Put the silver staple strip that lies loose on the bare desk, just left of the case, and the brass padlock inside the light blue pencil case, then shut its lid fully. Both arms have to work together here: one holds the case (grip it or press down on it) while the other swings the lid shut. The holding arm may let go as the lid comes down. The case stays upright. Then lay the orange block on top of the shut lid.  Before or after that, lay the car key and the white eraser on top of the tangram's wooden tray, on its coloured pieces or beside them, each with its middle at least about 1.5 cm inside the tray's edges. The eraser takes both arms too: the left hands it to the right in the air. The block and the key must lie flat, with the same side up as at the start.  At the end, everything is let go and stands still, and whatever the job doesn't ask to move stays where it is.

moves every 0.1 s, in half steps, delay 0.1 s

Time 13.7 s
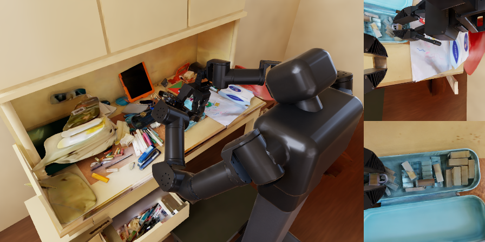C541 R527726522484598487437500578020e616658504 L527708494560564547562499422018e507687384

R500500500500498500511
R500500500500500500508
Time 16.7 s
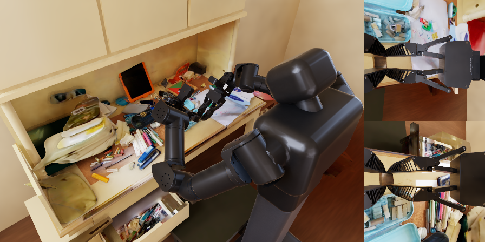C541 R529711495440564452438500578019e647678500 L527708494560564547562499422018e507687384

R500500500500500500489
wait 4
L501500502500498500517
L501500502500498500517
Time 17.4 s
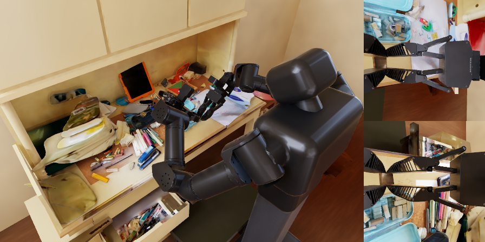C541 R529711495440564452438500578019e647678500 L527708494560564547562499422018e507687384

L500500500500500500514
L500500500500500500506
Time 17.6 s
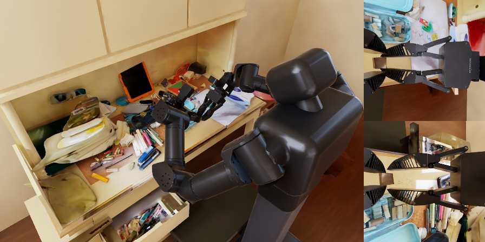C541 R529711495440564452438500578019e647678500 L527708494560564548563500422030e507687384

hold
hold
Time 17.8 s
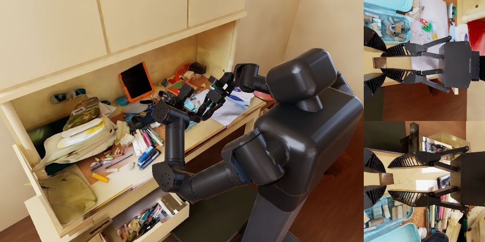C541 R529711495440564452438500578019e647678500 L527708494560564548562500422033e507687384

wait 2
R514498516500504500490 L484492490
R528496533500506500490 L470484478
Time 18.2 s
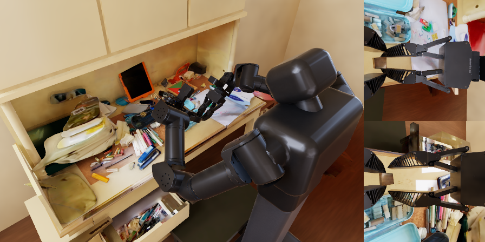C541 R530711496440564452438500578019e648678500 L527708494560564548563500422034e507687384

R527494574501526497490 L449488475499492503500
R514492599499544498490 L442496478495486504500
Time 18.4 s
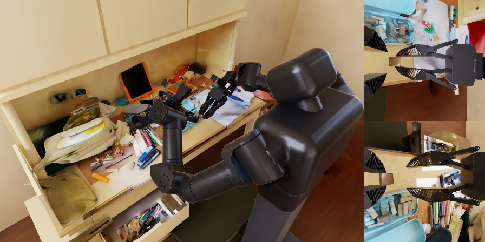C541 R532711501438565456442500582019e651677500 L523706491559565548563500423034e505686382

R495494616499552498490 L436510485492478506473
R480498621499554498490 L438518493493474508473
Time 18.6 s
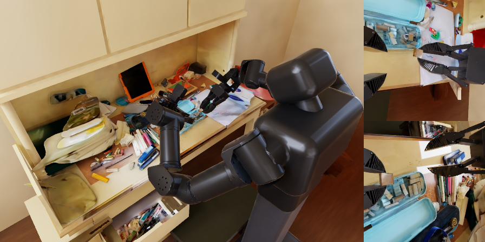C541 R533710512431565467457500590019e652678500 L516706489555567550568499427030e504686380

R470496623499556498490 L441528496493472508480
R468494624499556498490 L444534497491472509495
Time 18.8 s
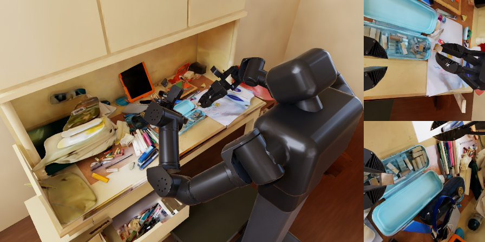C541 R531711525427566482477501597019e649678500 L510708489548570554575499434009e504686379

R466494625499556498490e420512488 L455544498490472507500
R468496624498556496490e408506486 L467552500492474506500
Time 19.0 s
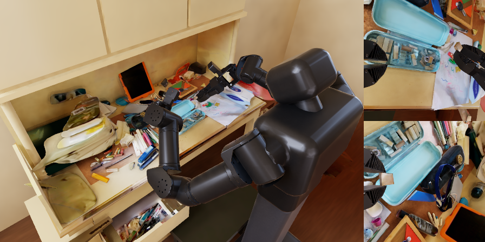C541 R528710538426567498497500600019e642680499 L504712489539573556582500443004e504686378

R466496620497556499490 L490548498494480505500
R468494624499556498490 L502538499495486502500
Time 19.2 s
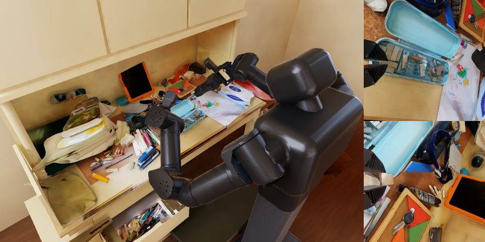C541 R524711551427568513518500598019e633680497 L500717489532575557587500451004e506688378

R470498623497556497490 L507520501496494502500
R469500621497556499490 L504508500
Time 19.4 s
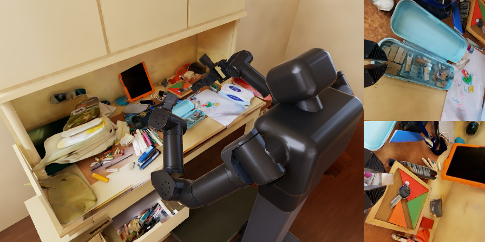C541 R521710564432568528538500593019e622677496 L501721489529577557589500455004e507689378

R474518599497548499490
R478538573497540497490
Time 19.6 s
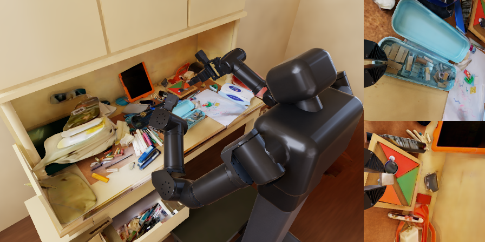C541 R519710575438568538552499585019e613673495 L501721489529577557589500455004e507689378

R491542539497522499490
R497536508496506500490
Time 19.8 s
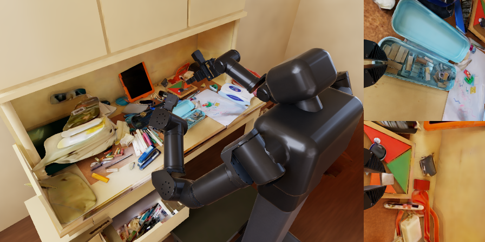C541 R516715583445569548565499576019e604666494 L501721489529577557589500455004e507689378

R504528505e509494509
R500520500e511496510
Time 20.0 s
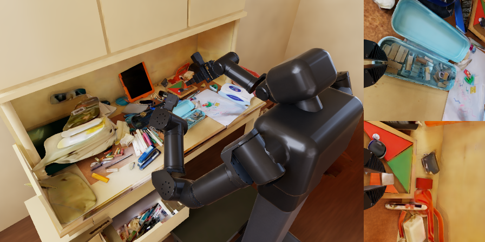C541 R516718584446570547566501575019e603664494 L501721489529577557589500455004e507689378

R506506508
R506502504
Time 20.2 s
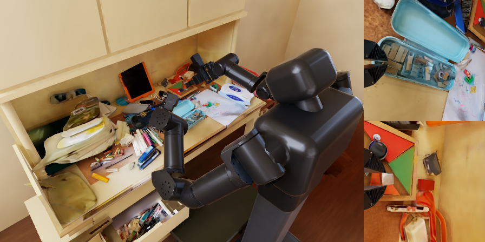C541 R516720584446570547566501575019e604663495 L501721489529577557589500455004e507689378

R502496504
R502498504
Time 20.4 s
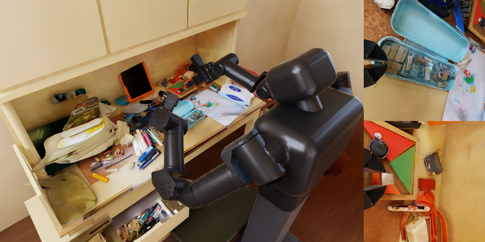C541 R516720584446570547566500575019e604663495 L501721489529577557589500455004e507689378

hold
hold
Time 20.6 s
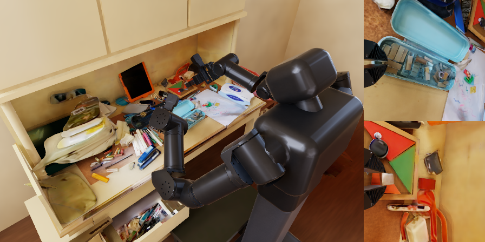C541 R516720584446570547566500575019e604663495 L501721489529577557589500455004e507689378

hold
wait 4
R500500500500500500514
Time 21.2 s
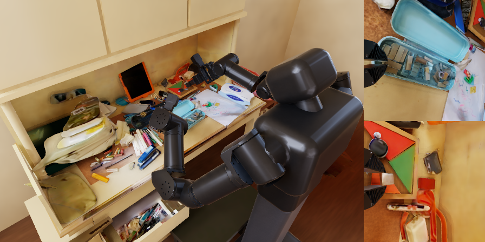C541 R516720584446570547566500575019e604663496 L501721489529577557589500455004e507689378

R500500500500500500510
R500500500500500500507
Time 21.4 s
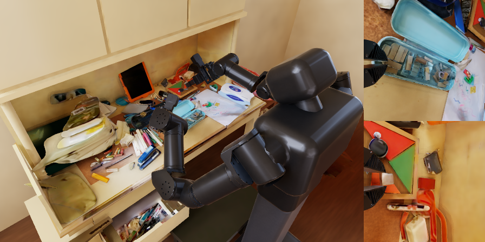C541 R516720584446570547566500575020e604663496 L501721489529577557589500455004e507689378

hold
hold
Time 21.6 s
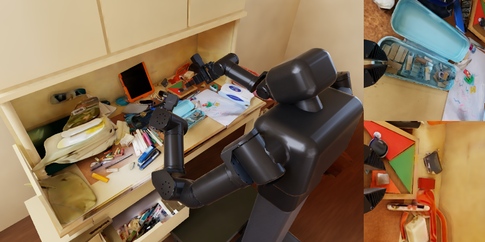C541 R516720584446570547566500575027e604663496 L501721489529577557589500455004e507689378

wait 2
R504476494
R507452490
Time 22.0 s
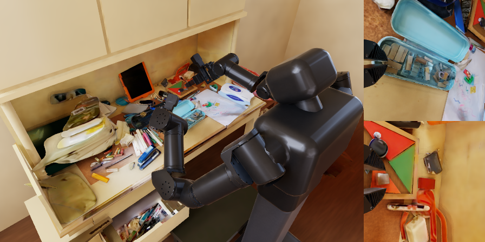C541 R517719584446570547566500575027e605664496 L501721489529577557589500455004e507689378

R502432455493484510540
R499430419483466516540
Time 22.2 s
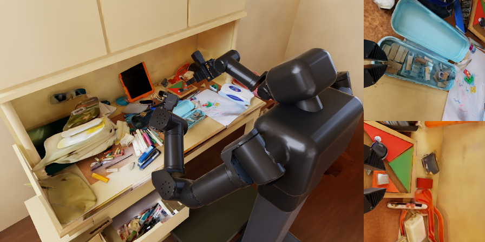C541 R517716583447570547566500575027e606664496 L501721489529577557589500455004e507689378

R501458394478458519540e572530523
R492482376474454520529e569528517
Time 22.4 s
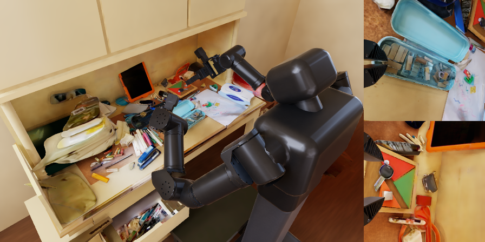C541 R517709575437569535556510582055e611668498 L501721489529577557589500455004e507689378

R495510366473450519518 L500506500
R492516365473452519509 L501512502
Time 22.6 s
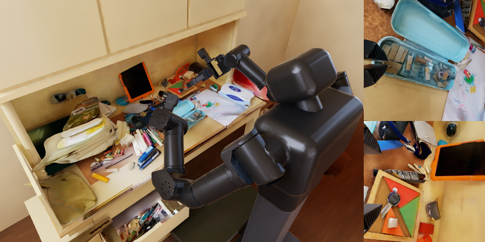C541 R515706558425565511536525590078e620671500 L501721489528577557589500455004e507689378

R497546401479462516500 L501516502
R497570431483470512500 L500518500
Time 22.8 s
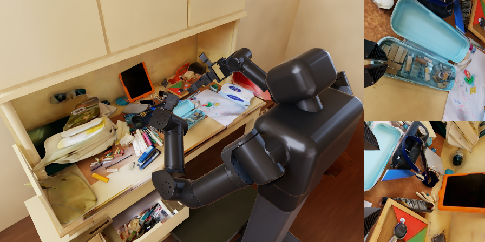C541 R514707545420559493518536592084e624674500 L501722489528577557589501455004e508690378

R505572467490486502500 L500518500
R505554491 L501518497
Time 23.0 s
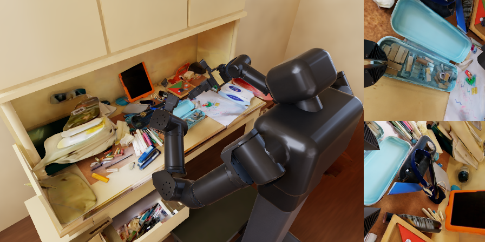C541 R514714540419556483509541591084e626676499 L501723489528577557589501455004e508690378

R501522497 L501512497
R499510494 L501506497
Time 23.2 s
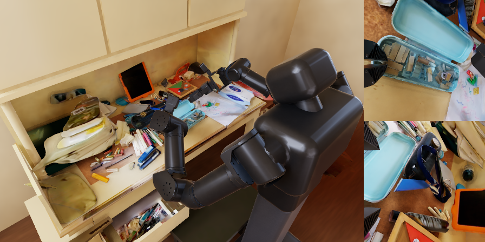C541 R514718540419556482509541591084e626677499 L501725489528577557589501455004e508690378

R498502495 L499506498
R498502496 L499506498
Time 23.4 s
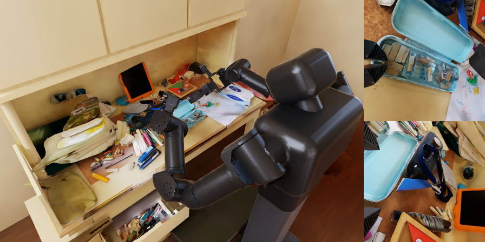C541 R515719540419556482509541591084e626677498 L501725489528577557589501455004e508690378

R498502496 L499504498
R498502496 L499504498
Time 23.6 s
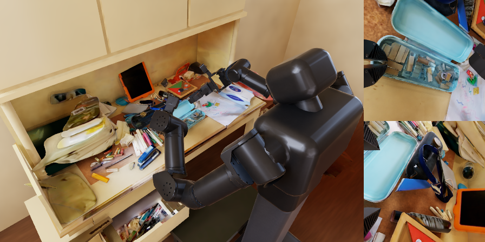C541 R514719539419556482509541591084e626677498 L501725490528577557589501455004e508690378

L499504498
L499504498
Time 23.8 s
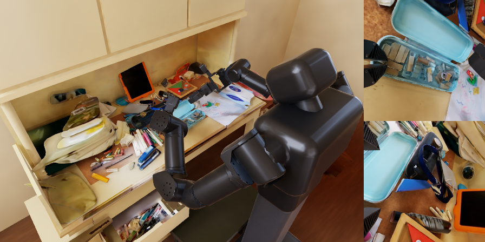C541 R514719539419556482508541591084e626677498 L501725490528577557589501455004e508690378

L499504498
R489506496 L499504498
R478512495 L501506497
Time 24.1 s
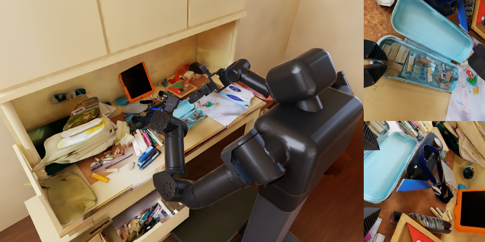C541 R514719539419556482508541591084e626677498 L501725490529577557589501455004e508690378

R473514493 L501506497
R473512494 L501504497
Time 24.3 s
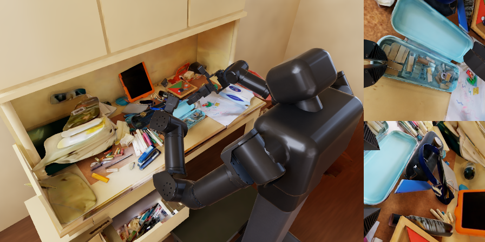C541 R512721538419556482508542591084e624677497 L501725490529577558589501455004e509691378

R476512495 L501504497
R479510496 L501504497
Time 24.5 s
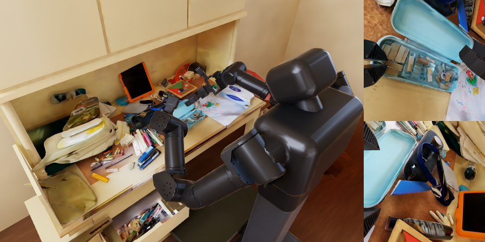C541 R509722537419556482508542591084e621677497 L501725490529577558589501455004e509691378

R488498499 L501504497
R497486499 L501504497
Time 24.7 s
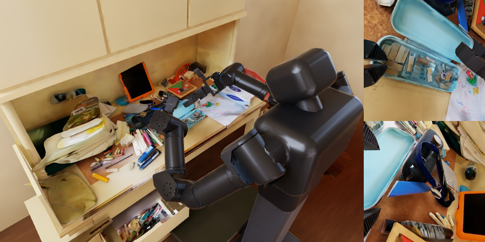C541 R507723537419556482508542591084e620676496 L501725490529577558589501455004e509691378

R501478497 L501504497
R503476497 L501504497
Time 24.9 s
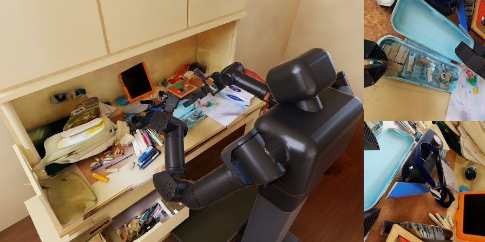C541 R507722536419556482508541591084e620676496 L501725490529577558589501455004e509691378

R507476490 L501504497
R511476486 L501504497
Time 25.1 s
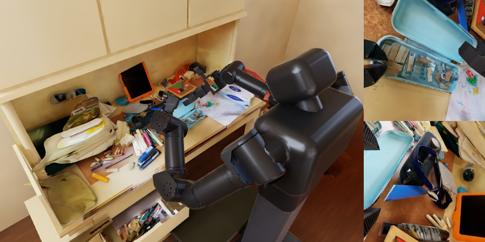C541 R507720536419556482508541591084e620676497 L501725490529577558589501455004e509691378

R514474483e528504509 L501506497
R517476479e530504508 L501506497
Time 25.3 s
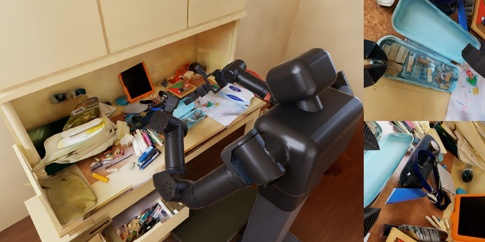C541 R509717535419556482509541591084e623677497 L501725490529577558589501455004e509691378

R521480478 L501504497
R522482475 L501504497
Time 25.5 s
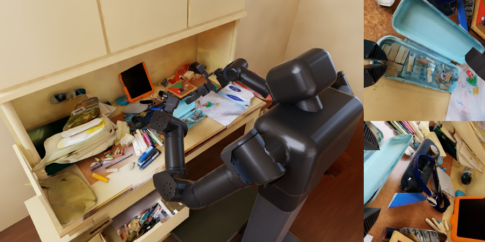C541 R510715533419556482509541591084e625677498 L501725490529577558589501455004e509691378

R523484474 L501504497
R525488473 L501504497
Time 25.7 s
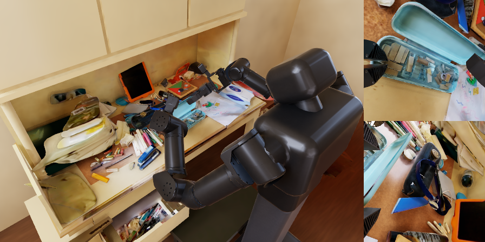C541 R513713530419556482509541591084e628679497 L501725490528577558589501455004e509691378

R525490473 L501504497
R525492473 L501504497
